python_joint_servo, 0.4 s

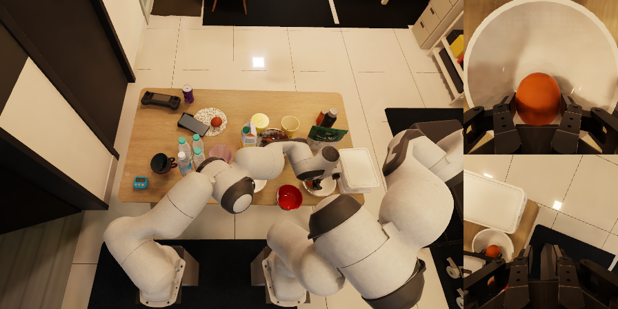R joints -37 -17 -20 -137 -6 121 -30, 242 -635 364, 1 -1 -100, -93 -37 0, 26. L joints -45 68 -25 -65 31 133 -35, 380 -428 40, 5 -8 -100, -99 -11 -4, 51. Camera -97 -11 1257, 45 -2 -89, 0 -100 2
right.servo_j([-0.646, -0.289, -0.345, -2.383, -0.111, 2.112, -0.519])
right.gripper.move(0.026)
left.servo_j([-0.782, 1.192, -0.428, -1.137, 0.536, 2.323, -0.615])
left.gripper.move(0.051)

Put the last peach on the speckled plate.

left.servo_j([-0.781, 1.191, -0.426, -1.144, 0.537, 2.337, -0.617])
left.gripper.move(0.011)
